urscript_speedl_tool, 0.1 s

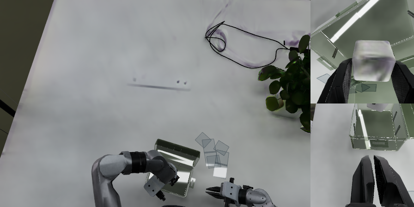R 205 970 106, -84 50 21, 25 1 97, 5. L 63 969 165, 15 98 13, -67 0 74, 43. Camera 1057, 1 91 42, 100 -2 0

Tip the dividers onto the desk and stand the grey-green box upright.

speedl(in_tool([0.000, 0.000, 0.000, 0.00, 0.00, 0.00]), a=5) # right
rq_move(242) # right
speedl(in_tool([0.006, -0.003, 0.064, 0.00, 0.00, 0.00]), a=5) # left
rq_move(170) # left
